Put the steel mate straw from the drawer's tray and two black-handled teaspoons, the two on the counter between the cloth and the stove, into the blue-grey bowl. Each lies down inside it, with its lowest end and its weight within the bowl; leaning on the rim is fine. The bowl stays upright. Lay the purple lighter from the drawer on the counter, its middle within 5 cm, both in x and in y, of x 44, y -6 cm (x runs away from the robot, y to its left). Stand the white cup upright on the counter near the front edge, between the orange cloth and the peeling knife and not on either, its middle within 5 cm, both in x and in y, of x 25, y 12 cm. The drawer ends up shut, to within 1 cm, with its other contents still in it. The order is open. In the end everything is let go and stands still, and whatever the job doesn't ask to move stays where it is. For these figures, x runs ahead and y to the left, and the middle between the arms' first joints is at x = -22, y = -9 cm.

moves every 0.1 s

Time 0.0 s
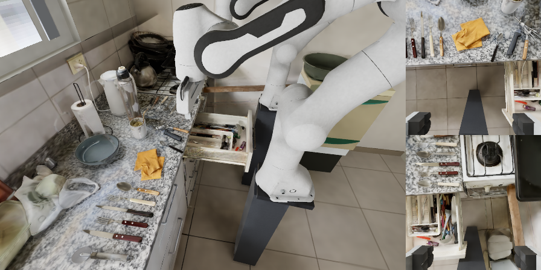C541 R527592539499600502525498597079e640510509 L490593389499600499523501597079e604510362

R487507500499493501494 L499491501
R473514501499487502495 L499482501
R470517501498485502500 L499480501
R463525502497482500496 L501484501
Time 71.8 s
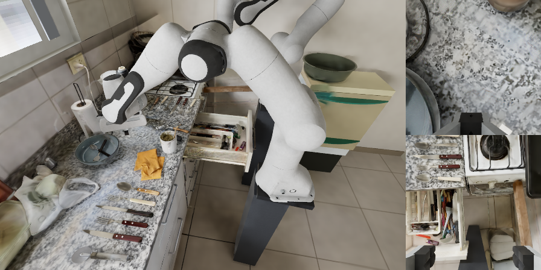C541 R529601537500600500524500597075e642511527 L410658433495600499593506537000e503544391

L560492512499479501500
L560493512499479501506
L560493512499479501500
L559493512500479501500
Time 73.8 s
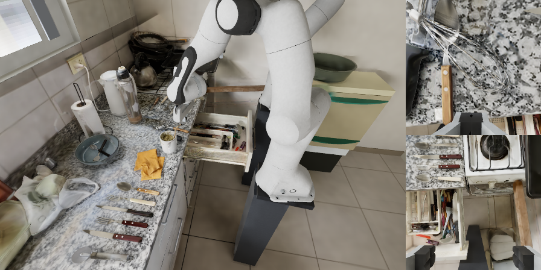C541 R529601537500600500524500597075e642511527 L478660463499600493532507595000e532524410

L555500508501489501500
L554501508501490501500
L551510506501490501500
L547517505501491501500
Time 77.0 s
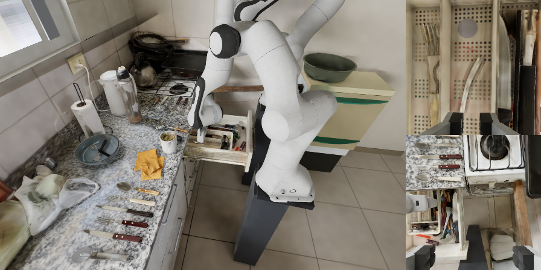C541 R529601537500600500524500597075e642511527 L501700469498600493518508598015e531550432

L500497499
L500497500
L500497501
L500497501
L500497501
L500497501
L500497501
L500497500
L500497500
L501498500
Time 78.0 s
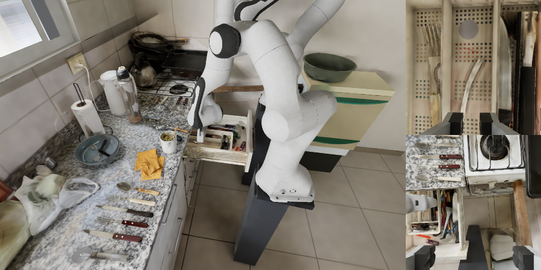C541 R529601537500600500524500597075e642511527 L500700469498600493517507598015e531550432

hold
hold
L502500499
L501500499
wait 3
L506499497501509499500
L511499494502517499500
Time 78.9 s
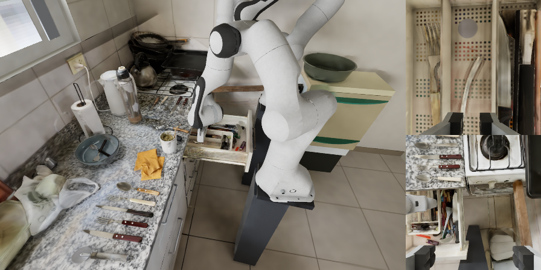C541 R529601537499600500524500597075e642511527 L502700469498600493521508598015e531549432

L515498491503524498505
L516498489504527498505
L515497488504528498508
L515497488504528498505
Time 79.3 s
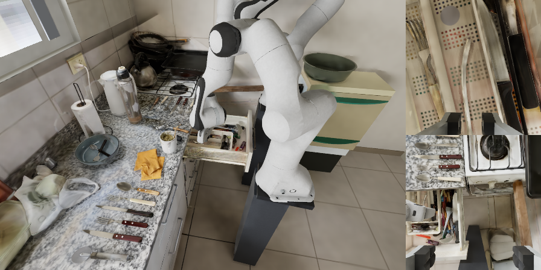C541 R529601537499600500524500597075e642511527 L507699466499600495545505589020e530548431

L515497489504528498507
L515497491505528498505
L513498493504528498505
L510499494504529499500
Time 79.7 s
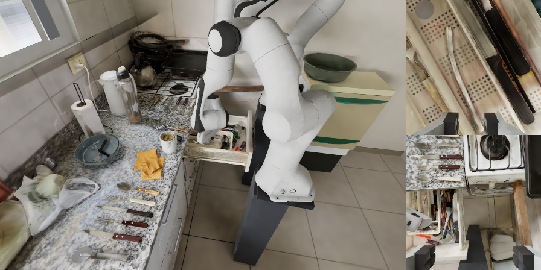C541 R529601537499600500524500597075e642511527 L512699463500600498568502574024e529547430

L506500496503529499500
L504500498502529499500
L501500498502529500500
L501501499502529500500
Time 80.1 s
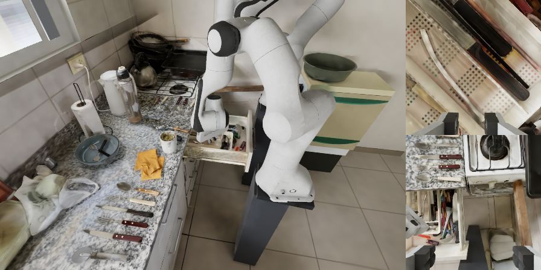C541 R529601537500600500524500597075e642511527 L515699463500600498586501552024e529547429

L500501499502529500500
L500502498502529500500
L499502498502529500500
L499502498502529500500
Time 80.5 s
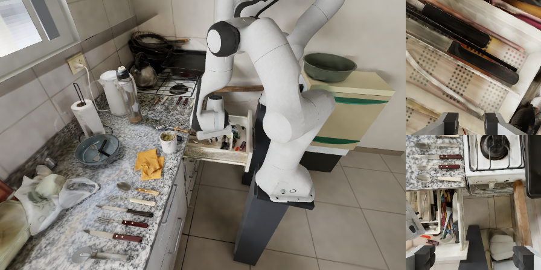C541 R529601537500600500524500597075e642511527 L517699462501600499597500526024e528547429

L499503498502528500500
L499503499502528500500
L498504499502529500500
L498505500502529500500
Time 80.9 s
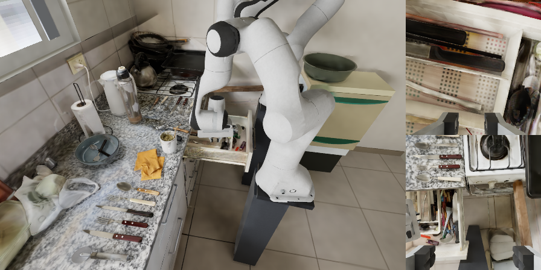C541 R529601537500600500524500597075e642511527 L518699461501600498600499498024e528547428

L496506501502522500500
L495507502502515501500
L494512502502508501500
L493518503502505501500
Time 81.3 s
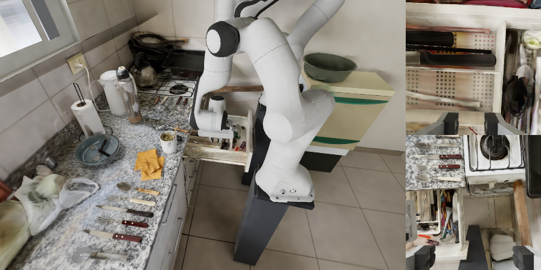C541 R529601537500600500524500597075e642511527 L518699461501600499599499485024e527547428

L494518503501504501500
L496522503501504500500
L496525504501504500500
L496526505502504500500
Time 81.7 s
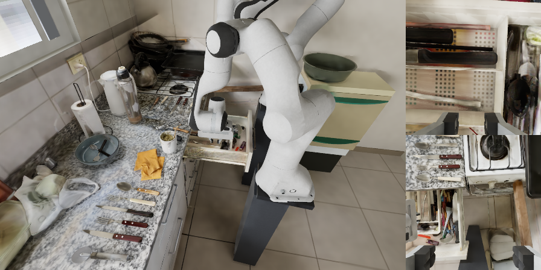C541 R529601537500600500524500597075e642511527 L518700460501600498599499485024e527548429

L495526505502503500500
L495524505502503501500
L495523505501503501500
L495522505501503501500
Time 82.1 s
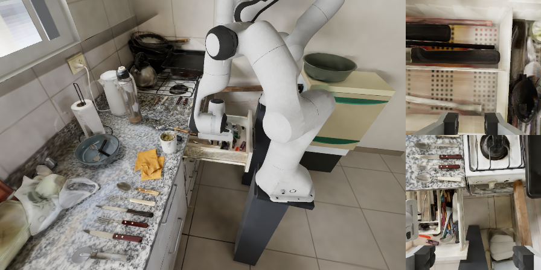C541 R529601537500600500524500597075e642511527 L518703460501600499599499484024e527551430

L496521505501503501500
L495521505
L495520504
L495518505
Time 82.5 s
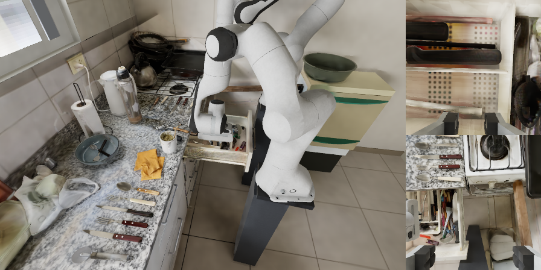C541 R529601537500600500524500597075e642511527 L518704460501600498599499483024e527552431

L495517505
L495515505
L496515504
L496515504
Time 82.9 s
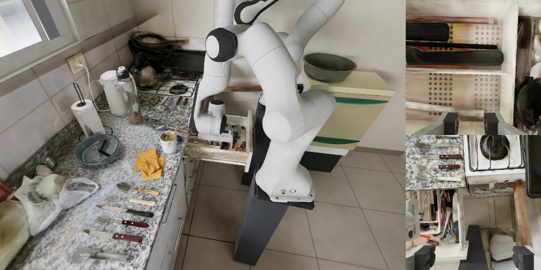C541 R529601537500600500524500597075e642511527 L518705461500600499599500483024e527553432

L497514503
L498512502
L499507501
L500500500
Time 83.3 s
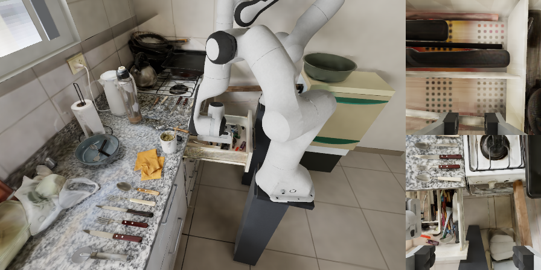C541 R529601537500600500524500597075e642511527 L517708461500600500598500482024e527556433

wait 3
L500500503
L501501505
L501501508
L502502510
L502502510
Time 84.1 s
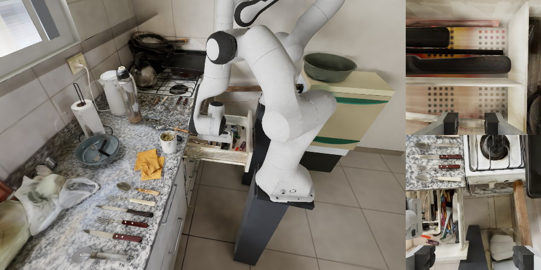C541 R529601537500600500524500597075e642511527 L517707463499600501598501481025e528556433

L503503510
L502503507
L502502504
L502502501
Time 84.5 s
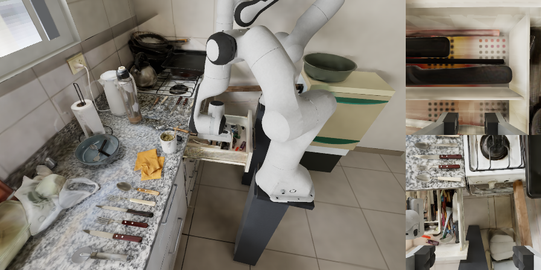C541 R529601537500600500524500597075e642511527 L518708465499600501598501480025e528556434

L502502500
L502501500
L502501499
L502501499
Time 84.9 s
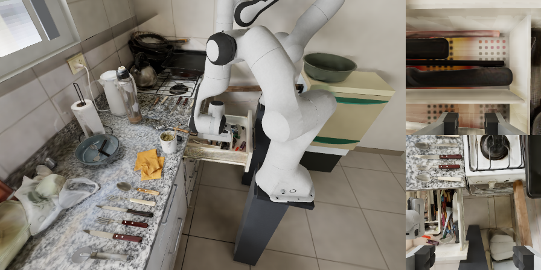C541 R529601537500600500524500597075e642511527 L518708466499600500598501480025e528557434

L501500499
L500499500
L498497501
L498497500
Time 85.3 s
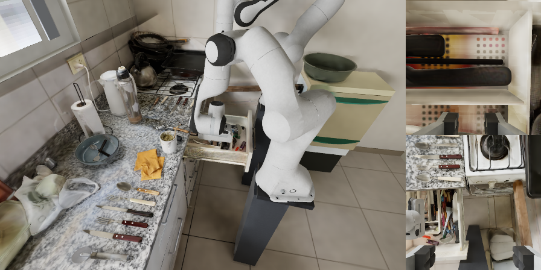C541 R529601537500600500524500597075e642511527 L518709465500600499598500481025e527557433

L499497500
L499497500
L500497501
L500497501
L500491500
L500486500
L500480499
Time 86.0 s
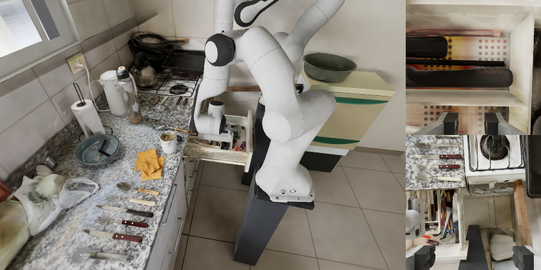C541 R529601537500600500524500597075e642511527 L518708466500600500598500482025e527556433

L500475498
L500472495
L501470493
L502476492
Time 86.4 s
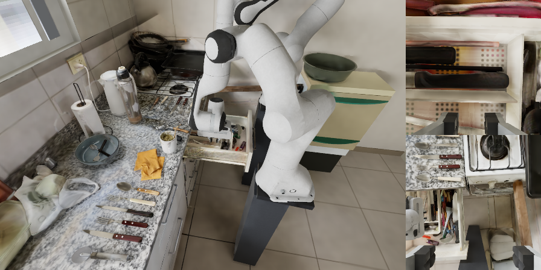C541 R529601537500600500524500597075e642511527 L517704467500600500598500483025e527553431

L502482492
L503487492
L503491493
L503493493
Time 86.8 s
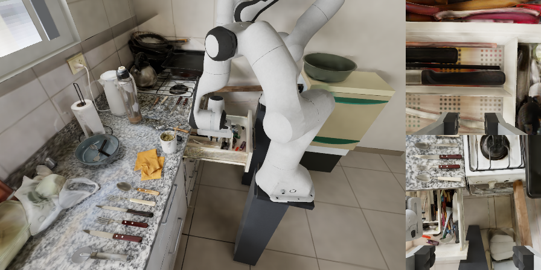C541 R529601537500600500524500597075e642511527 L517702467500600500598500483025e527550430

L503493493
L499491494500492500500
L495490496500484500500
L492491498500476500500
